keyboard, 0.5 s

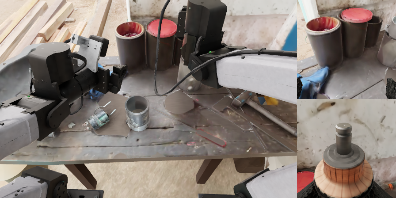R 137 264 516, 23 4 97, 97 -1 -23, 45. L -111 359 414, 42 29 86, 89 3 -45, 93. Camera 567, -1 78 63, 100 1 0

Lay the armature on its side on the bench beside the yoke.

R> r58 s11 x45
